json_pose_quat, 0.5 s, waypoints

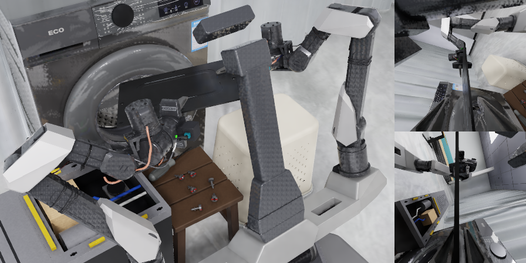R 269 -78 706, 18 98 -4, 29 -1 96, 5. L 158 108 745, 55 -82 -17, -28 1 -96, 40. Camera -581 575 1467, 61 -42 -67, -56 -83 0
{"right": {"position": [0.269, -0.078, 0.706], "rotation": [0.035, -0.169, -0.703, -0.690], "gripper": 0.005}, "left": {"position": [0.158, 0.108, 0.745], "rotation": [0.115, -0.304, 0.700, -0.636], "gripper": 0.040}}

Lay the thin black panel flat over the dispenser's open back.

{"right": {"position": [0.273, -0.057, 0.686], "rotation": [0.036, -0.137, -0.709, -0.691], "gripper": 0.000}, "left": {"position": [0.144, 0.112, 0.751], "rotation": [0.076, -0.279, 0.704, -0.649]}}
